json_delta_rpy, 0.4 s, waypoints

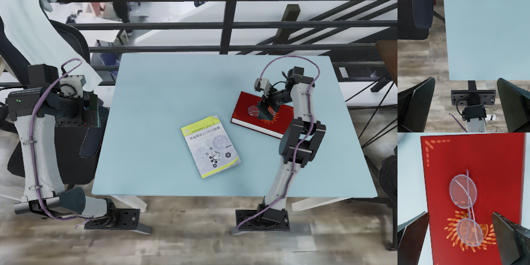R 461 -325 107, 25 59 -77, 92 -39 0, 87. L 269 341 300, 45 -2 -89, -1 -100 1, 87. Camera -97 -36 957, 46 0 -89, 1 -100 1

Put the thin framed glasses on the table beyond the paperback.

{"right": {"position": {"x": -1.6, "y": 7.7, "z": 0.9}, "rotation": {"roll": 2.1, "pitch": 0.2, "yaw": 0.6}}}
